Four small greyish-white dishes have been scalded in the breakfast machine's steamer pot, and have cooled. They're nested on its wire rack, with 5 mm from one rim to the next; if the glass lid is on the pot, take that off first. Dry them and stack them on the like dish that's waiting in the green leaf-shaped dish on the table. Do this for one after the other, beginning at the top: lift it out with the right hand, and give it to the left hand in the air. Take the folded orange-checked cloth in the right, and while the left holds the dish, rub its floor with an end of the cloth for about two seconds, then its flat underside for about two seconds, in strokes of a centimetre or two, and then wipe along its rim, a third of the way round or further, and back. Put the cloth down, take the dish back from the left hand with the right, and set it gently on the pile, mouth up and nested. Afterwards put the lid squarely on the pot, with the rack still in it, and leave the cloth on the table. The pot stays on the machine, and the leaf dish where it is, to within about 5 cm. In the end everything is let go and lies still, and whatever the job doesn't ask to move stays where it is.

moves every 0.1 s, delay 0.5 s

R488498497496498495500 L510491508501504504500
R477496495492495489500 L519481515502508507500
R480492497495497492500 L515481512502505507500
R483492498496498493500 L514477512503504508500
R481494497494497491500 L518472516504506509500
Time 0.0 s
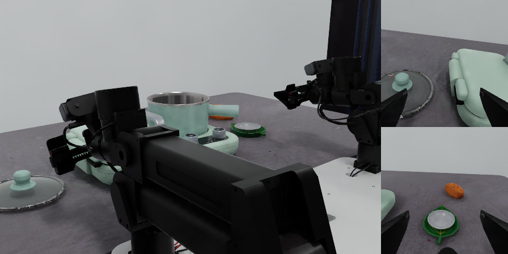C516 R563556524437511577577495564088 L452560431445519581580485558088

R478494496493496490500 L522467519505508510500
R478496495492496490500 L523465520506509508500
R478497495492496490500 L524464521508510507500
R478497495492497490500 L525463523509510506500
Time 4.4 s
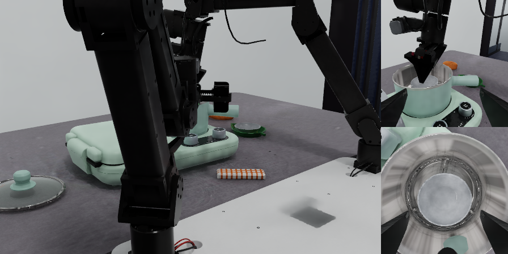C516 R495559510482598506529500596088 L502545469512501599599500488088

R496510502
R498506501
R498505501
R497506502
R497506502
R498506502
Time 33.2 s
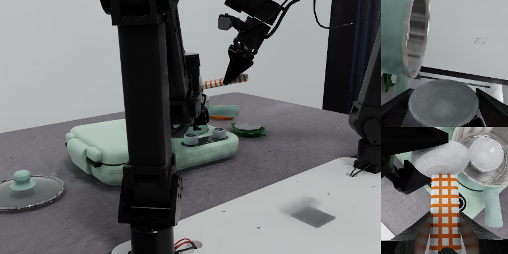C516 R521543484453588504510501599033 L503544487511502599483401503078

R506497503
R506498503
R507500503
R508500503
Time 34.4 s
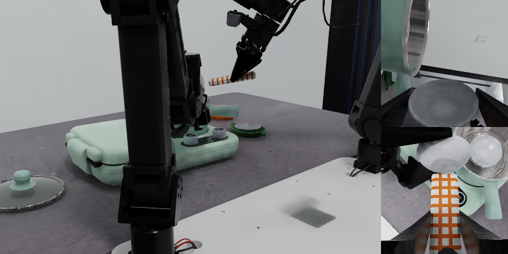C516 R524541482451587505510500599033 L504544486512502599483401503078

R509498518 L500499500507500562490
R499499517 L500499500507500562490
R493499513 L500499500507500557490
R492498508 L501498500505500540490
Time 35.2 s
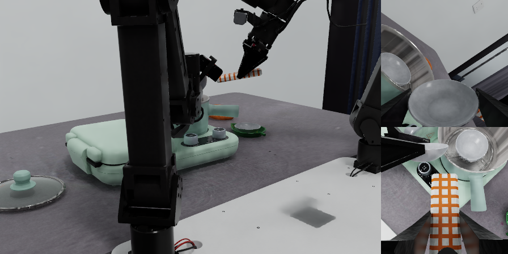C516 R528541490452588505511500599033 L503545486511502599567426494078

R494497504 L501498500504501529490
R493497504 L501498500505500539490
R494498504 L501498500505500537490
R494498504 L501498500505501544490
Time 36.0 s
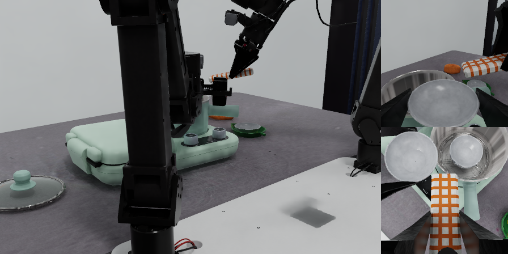C516 R525541494453588504510500600033 L503545486511502599599509488078

R497498500 L501498500
R497498500 L501498500
R498498500 L501497500
L501498500
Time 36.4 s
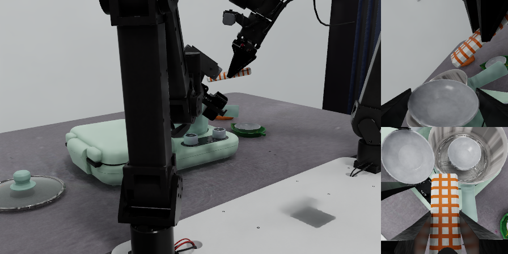C516 R524541495453588504510500600033 L503545486512502599581557489078

hold
hold
hold
hold
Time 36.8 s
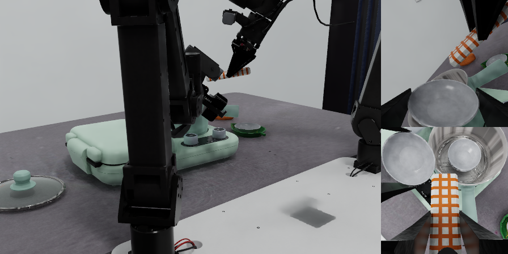C516 R523541495452588504510500600033 L503545486512502599580559489078

R500507492
R500514485
R501516484
R501514487
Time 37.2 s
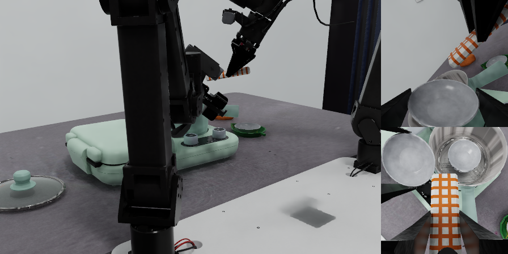C516 R523540495452587504510500600033 L503545486512502599581558489078

R500510491
R500508493
R501505498
R501503499
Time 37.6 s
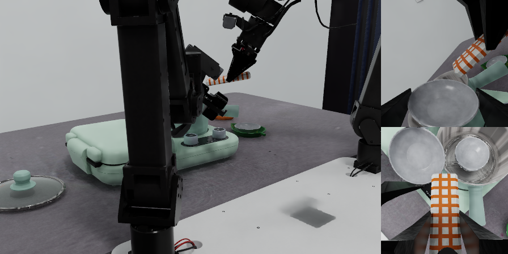C516 R523544491451587503508501600033 L503545486512502599581558489078

R501502502 L501498500
R500501504
R498499507
R496497510 L501498500
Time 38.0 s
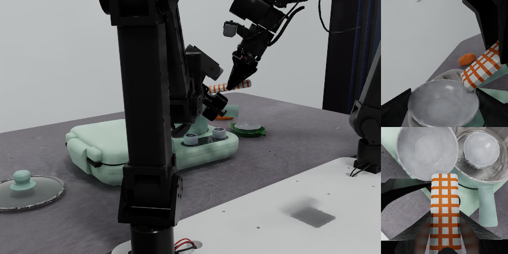C516 R523547488451587504509500600033 L503545486511503599581558489078

R493495511 L502498500
R491494510 L502499500
R489493508 L502499500
R488492507 L502499500
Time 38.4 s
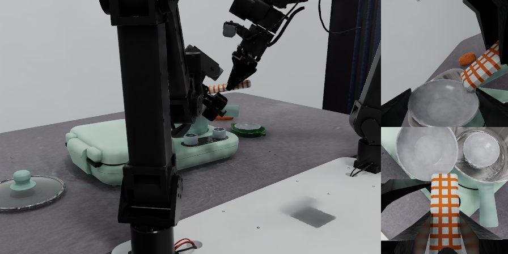C516 R522547488451587504509501600033 L503545486511503599581558490078

R487491504
R487492501
R487492499
R488493496
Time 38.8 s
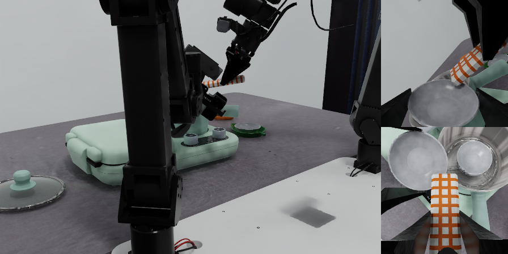C516 R519544492451587504509501600033 L502545486510502599581558490078

R489495494
R491497493
R494499494
R496500495
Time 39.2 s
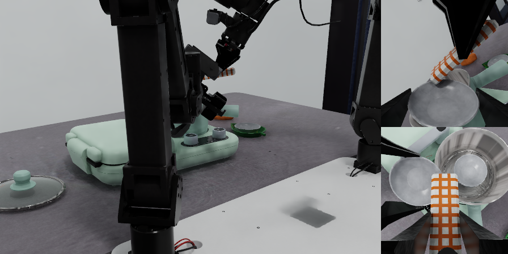C516 R513540493451587504509500600033 L502545487511502599581558490078

R498502497
R500503498
R501504500
R502505502
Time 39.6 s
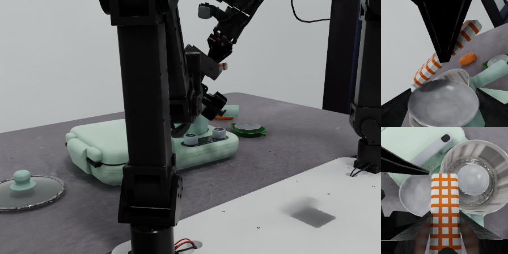C516 R509537491451587504509500600033 L503545487511502599581558490078

R506507505
R509509506
R513511507
R516513507 L498499500
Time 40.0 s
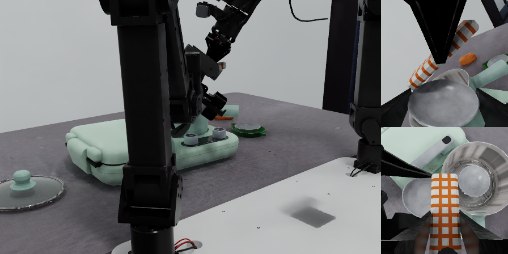C516 R508537490451587505509500600033 L503545487511502599581558490078

R517515505 L497499500
R517515503 L497499500
R517515500
R517515497
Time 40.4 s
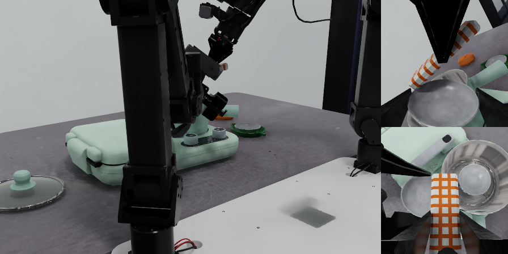C516 R510538491450586503509501600033 L503545486512503599581558489078

R516514495
R515514493
R512512491
R510510490
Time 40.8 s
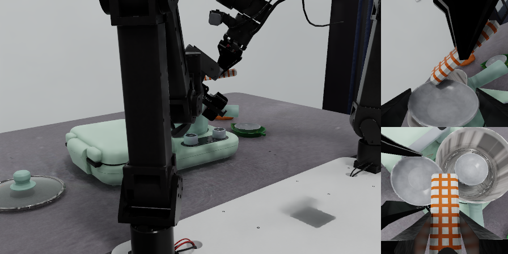C516 R515541493450586504509501600033 L503545486512503599581558489078

R507508492
R506507493
R504506496
R503505498
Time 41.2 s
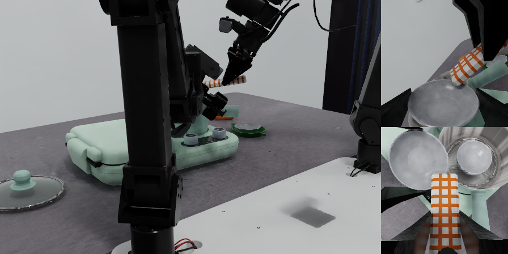C516 R521545491450586504509500600033 L503545486511502599581558490078

R506497499
R508489498
R508491498
R505497499 L499506501
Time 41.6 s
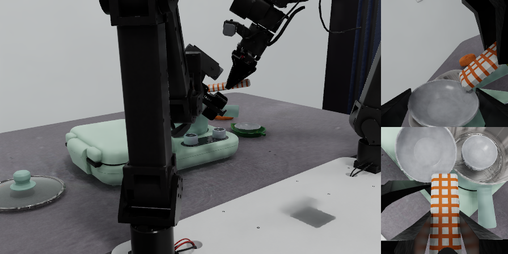C516 R522546488450586505509500600033 L503545486511502599581558490078

R503501500 L499506501
R502501500 L499505500
R502501500 L499503500
R502501500
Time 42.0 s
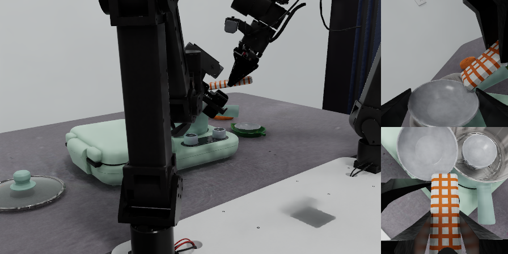C516 R524544488450587505509500600033 L503543486512500599581558490078

hold
hold
R515499503
R530498505
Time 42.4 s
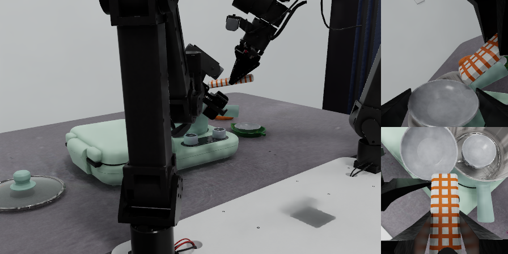C516 R524544488451587504509500600033 L504544486512501599581558489078

R527499505
R527505505501501500490
R531508507501502500490
R534509509501503500490
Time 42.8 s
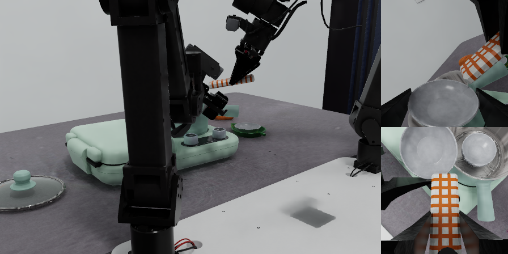C516 R525544488451587504510500600033 L503545486512502599581558489078

R529515511501505502490
R526523513501508503490
R522524514501509504490
R516525514502510505490
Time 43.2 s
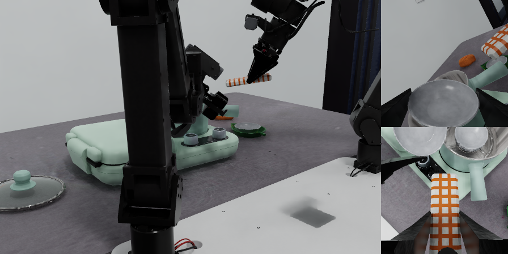C516 R536544490451587506512500599033 L503545486512502599581558489078

R511528514502511505490
R509528515502512505490
R509527517503513506490 L500500500499500488490
R510528518503513506490 L500500500498500475490
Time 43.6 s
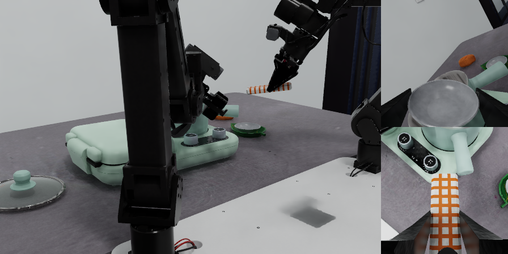C516 R549550494449585512522499598033 L503545486512502599581558489078

R509527517503513506490 L500500500497500470490
R508528516503512505490 L500499500497500467490
R507529516503512505490 L500499500496500464490
R506524513503510505490 L500499500497500469490
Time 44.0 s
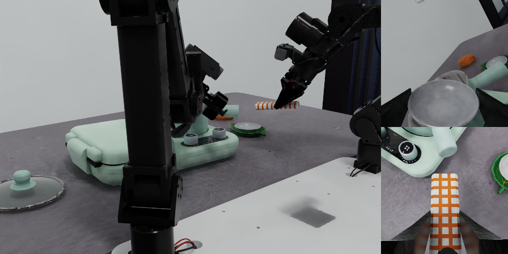C516 R554562499448583520536499593033 L503545486512502599582556489078

R503520510503507504490 L500499500498500482490
R501518508503505503490 L500499500500501493490
R501517507502504503490
R500511506502503502490 L501498500
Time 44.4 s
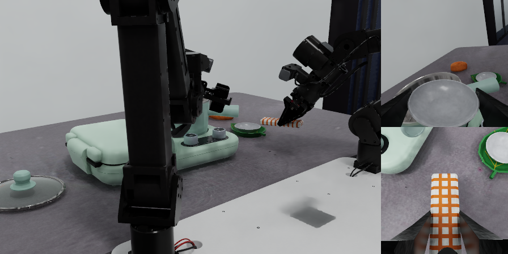C516 R558575504448580530550500587033 L504545486511502599597522488078

R499508504 L502498499
R499508503 L502499499
R500509502 L502499499
R500507503
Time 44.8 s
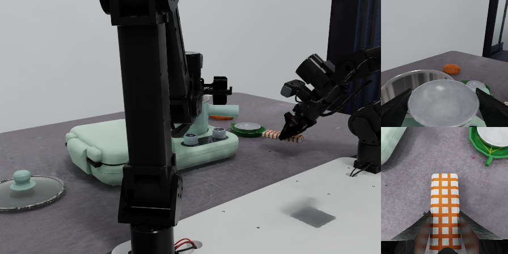C516 R560584507448578536557500582033 L503545487511502599599501489078

R499506503
R499506502
R499506502
R499505501
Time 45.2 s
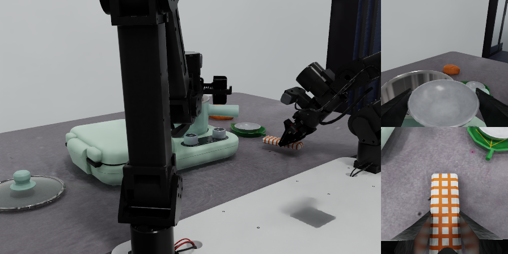C516 R561588507448577537558500581033 L503545487511501599599500489078

R499502501
hold
hold
hold
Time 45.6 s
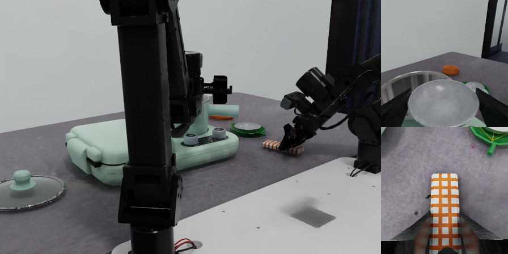C516 R561591508449577538559500581033 L503544487512501599599500488078

R499500501501500501525
R500500501500500500525
R500501501500500500517
hold
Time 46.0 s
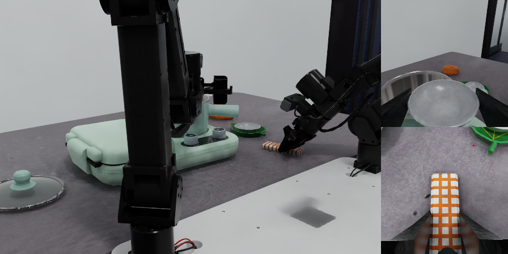C516 R561592508448577538559500581033 L504545486512501599599500488078

hold
hold
hold
R499482499
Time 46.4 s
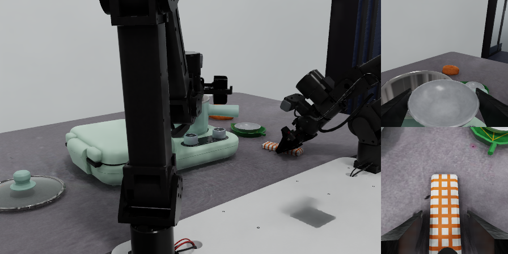C516 R560592508448576539559500580056 L504545486512501599599500488078

R497464498500499499500
R490450494498496497530
R486450489497494493530
R478453485496492491516
R473457483495490489500
R471458482495489489500
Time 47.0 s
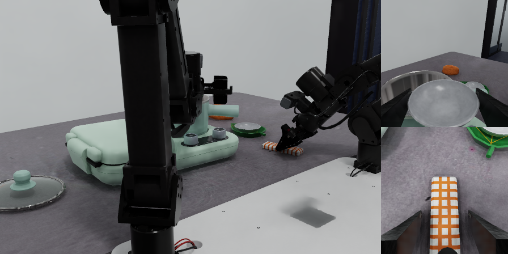C516 R560588508447576538559500581057 L504545486512501599599500488078

R470458482495489489500
R471459482495489489500
R471459481495489489500
R469460479495488489500
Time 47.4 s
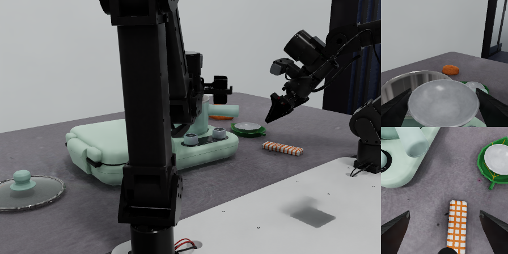C516 R551567504449581530549498587087 L504545486512501599599500488078

R468462479495487488500
R470475481496489489500
R473487483497492490500
R474492486498494492500
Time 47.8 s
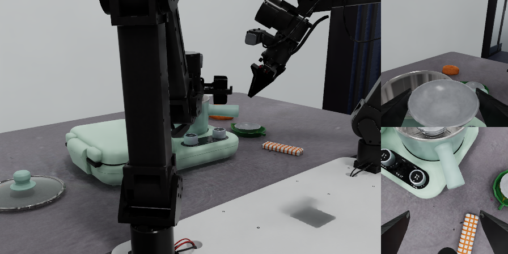C516 R538550498456588518534498594087 L504545486512501599599500488078

R475497488498495493500
R478500489498496494500
R482502491499497495500
R489501494499498497500
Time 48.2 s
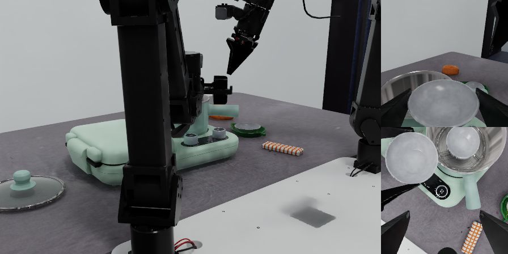C516 R523537491466594507520499598087 L504545486512501599599500488078

R491502495499498497500
R491503496500499497500
R491504495500499497500
R493503496
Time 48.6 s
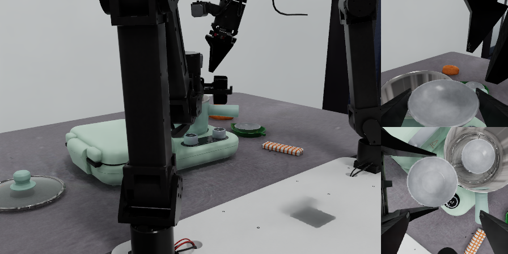C516 R513535487473596504513500599087 L504545486512501599599500488078

R494503497499499498500
R495505499
R496507499
R496506499
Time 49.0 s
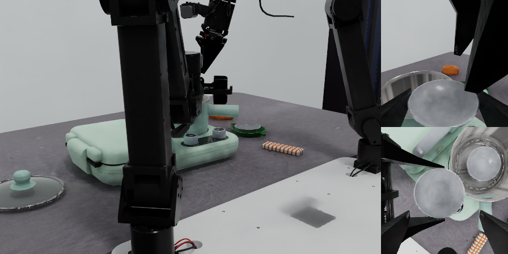C516 R508536485475597503511500599087 L504545486512501599599500488078

R497504500
R498503500
R499502499
R499502499
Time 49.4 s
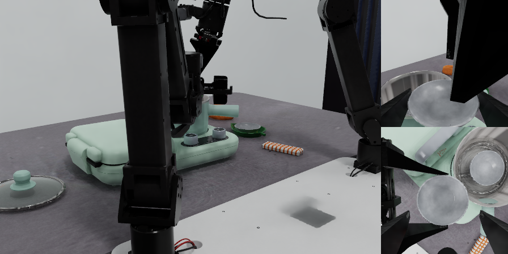C516 R506537485476597502510500599087 L504545486512501599599500488078

R499502499
R499502500
hold
R499505499
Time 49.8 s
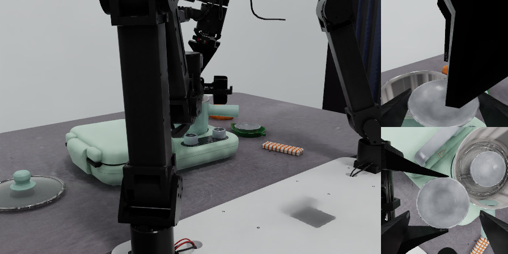C516 R505538485476597502510500599087 L504545486512501599599500488078

R498509499
R499508500
R499505499
R499505499
R499505499
R499505499
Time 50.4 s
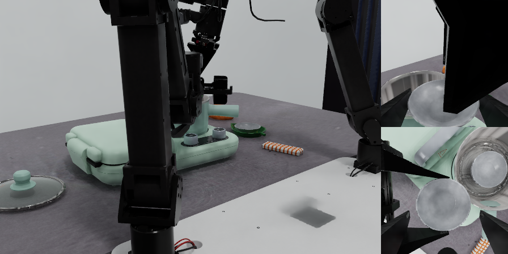C516 R505540485477597502510501599087 L504545486512501599599500488078

R499505499
R499504499
R499503499
hold
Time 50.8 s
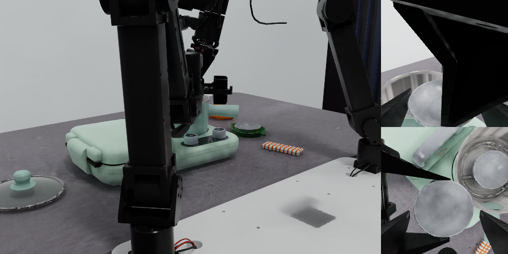C516 R504543485477597502510501599087 L504545486512501599599500488078

hold
hold
hold
hold
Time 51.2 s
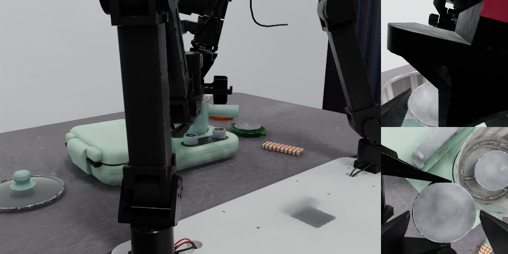C516 R504545484477597502510501599087 L504545486512501599599500488078

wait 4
R500500501499500500478
R500500500499500500478
R500500500499500500488
R500500499499500500488
R500500499499500500488
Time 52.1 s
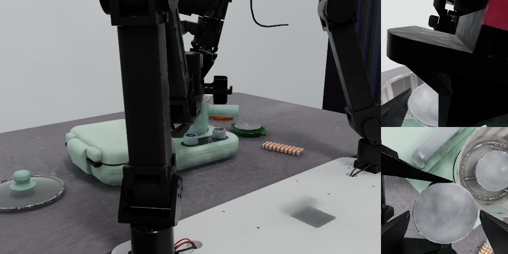C516 R504545484477597502510501600087 L504545486512501599599500488078

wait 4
L500500500500500500514
L500500500500500500511
L500500500500500500508
R501500504
R501500504
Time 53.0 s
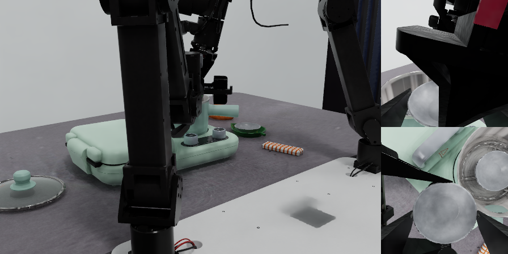C516 R504545484477597502510501600078 L504545486512501599599500488078

R500500503
R505500513 L498501486
R509500524 L496501473
R514501532 L497501474
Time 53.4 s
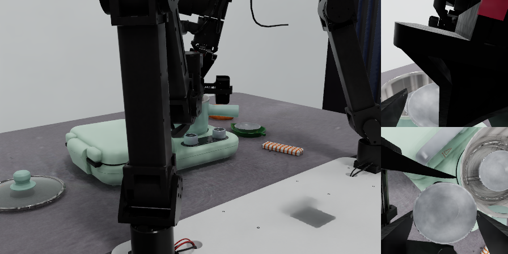C516 R504545483477597499510503599078 L504544486512501599599500488087

R517502532 L498502480
R518502530 L498503483
R520503528 L498503488
R522505526 L498503492
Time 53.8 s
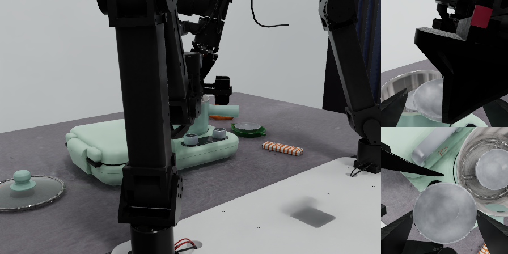C516 R505545486478597501511502599078 L503544483512500599599500488087

R523505525 L498503493
R513502515 L498502495
R513502515 L499502498
R518504519 L499503500
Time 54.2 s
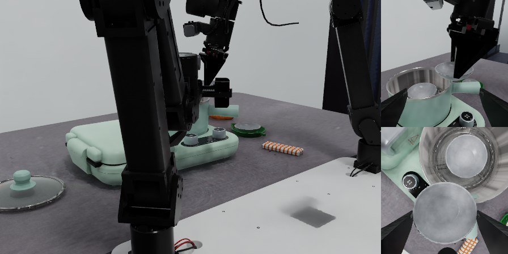C516 R512546499478598501512501599078 L503543475513500599599500487087

R525505526 L499503500
R514503515 L499502500
R512504514500499501490
R517507518500500501490
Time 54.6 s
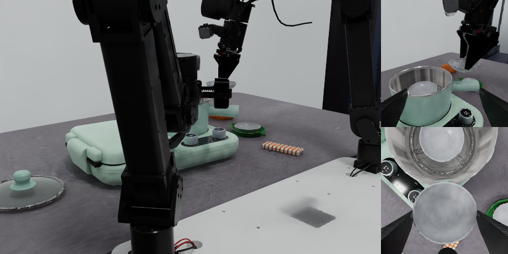C516 R521548508478598501512502599078 L502543473513500599599500487087

R524508525500502501490
R522512524500507502490
R520517522500512502490
R513514517500511502490
